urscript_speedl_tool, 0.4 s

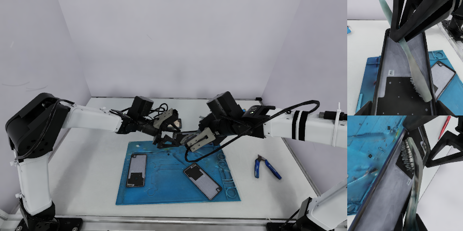R 110 478 463, -40 72 56, -54 -68 50, 14. L 20 514 463, 91 40 -7, -7 -3 -100, 73. Camera 656, 1 65 76, 100 -1 0

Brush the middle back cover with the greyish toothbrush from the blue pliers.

speedl(in_tool([-0.057, 0.023, 0.031, 0.00, 0.01, 0.01]), a=5) # right
rq_move(255) # right
speedl(in_tool([0.000, 0.001, 0.000, 0.00, 0.00, -0.01]), a=5) # left
rq_move(85) # left
